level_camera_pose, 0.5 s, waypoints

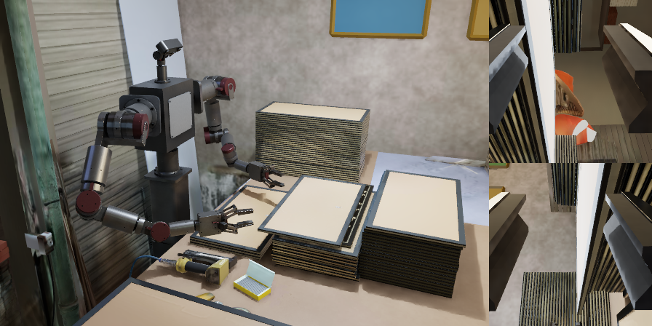R 21 767 1498, 95 -1 30, 1 100 0, 38. L 169 763 1864, 66 -3 -75, -3 -100 2, 38. Camera 932, 0 34 94, 100 0 0
R505692624595499530501600500038 L542691716566497425497400502038

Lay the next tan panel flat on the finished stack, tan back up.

done
